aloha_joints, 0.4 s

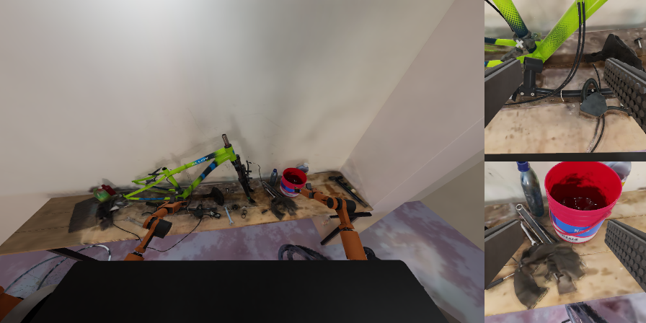R joints 113 -76 -86 -78 17 53 -9, 626 -408 302, 75 -1 -66, -1 -100 1, 72. L joints -81 -89 103 -103 17 46 -20, 562 408 256, 75 3 -65, 2 -100 -3, 73. Torso joints 450. Base. Camera 53 0 1054, 75 -1 -66, 0 -100 1
[-1.406, -1.548, 1.797, -1.790, 0.298, 0.807, -0.343, 1.00, 1.967, -1.333, -1.494, -1.354, 0.300, 0.923, -0.150, 0.99, 0.450, 0.000, 0.000, 0.000]

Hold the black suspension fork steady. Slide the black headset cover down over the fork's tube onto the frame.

[-1.406, -1.548, 1.797, -1.790, 0.298, 0.807, -0.343, 1.00, 1.967, -1.333, -1.494, -1.355, 0.300, 0.923, -0.150, 0.99, 0.450, 0.019, -0.002, 0.000]
